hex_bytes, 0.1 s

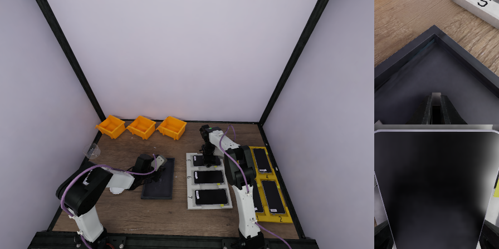R 133 840 501, 1 100 -2, 3 -2 -100, 76. L -126 839 446, 54 64 55, 72 -2 -69, 7. Camera 859, 1 73 69, 100 -1 0

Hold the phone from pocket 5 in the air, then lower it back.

7B88257897FF7FA7889A183284C7907FB7D97F8F64
